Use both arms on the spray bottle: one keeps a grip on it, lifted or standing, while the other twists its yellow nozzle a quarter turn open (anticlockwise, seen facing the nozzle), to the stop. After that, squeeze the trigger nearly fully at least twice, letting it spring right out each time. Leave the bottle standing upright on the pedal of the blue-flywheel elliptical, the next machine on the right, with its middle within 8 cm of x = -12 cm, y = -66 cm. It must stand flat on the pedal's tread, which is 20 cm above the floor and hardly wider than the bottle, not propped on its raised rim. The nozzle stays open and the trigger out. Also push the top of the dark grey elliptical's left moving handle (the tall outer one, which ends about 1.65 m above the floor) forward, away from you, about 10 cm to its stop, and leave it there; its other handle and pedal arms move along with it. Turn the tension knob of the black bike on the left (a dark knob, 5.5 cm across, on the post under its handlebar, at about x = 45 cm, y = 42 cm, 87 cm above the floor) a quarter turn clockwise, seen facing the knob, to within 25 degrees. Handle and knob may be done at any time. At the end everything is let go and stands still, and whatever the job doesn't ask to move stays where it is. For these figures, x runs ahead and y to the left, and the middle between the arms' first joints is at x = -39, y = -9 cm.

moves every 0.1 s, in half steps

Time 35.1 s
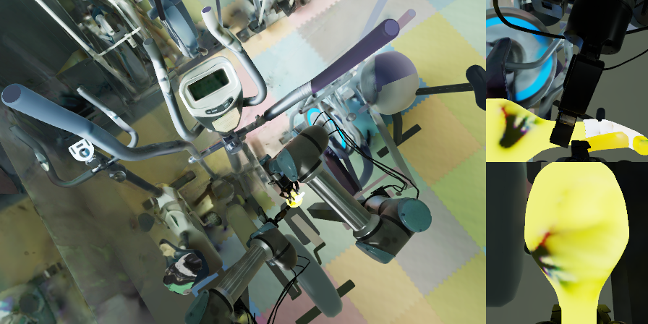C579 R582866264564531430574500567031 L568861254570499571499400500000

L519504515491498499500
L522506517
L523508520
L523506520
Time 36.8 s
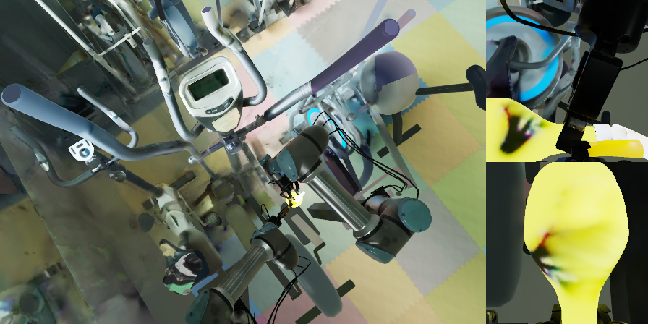C579 R582866264565531430574500568031 L572863258570502572499400504000

L509500508
L508500506
L499496497
L489492488
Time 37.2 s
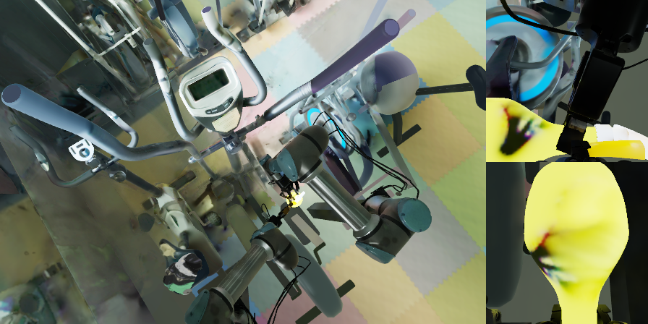C579 R582866264564531430574500568031 L572863259570502572499400504000

L481486478
L474482471
L476482475
L481484478
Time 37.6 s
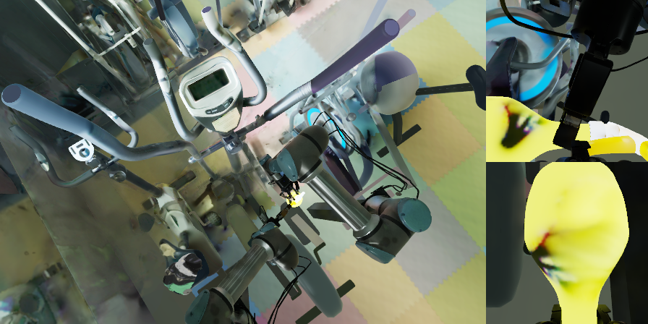C579 R582866264564531430574500568031 L569861256570502572499400504000

L494490491
L504496501
L514502512
L523506520
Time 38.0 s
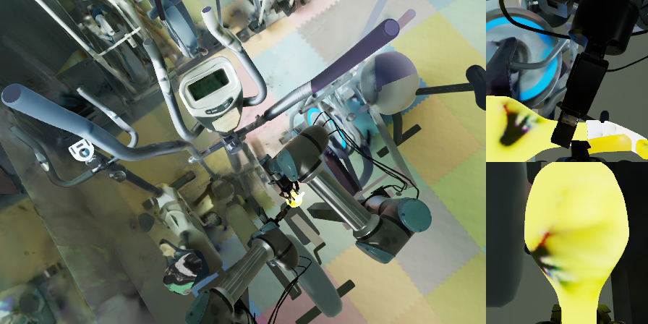C579 R582866264564531430574500567031 L569861255570502572499400504000

L525508524
L527510525
L525510524
L523508520
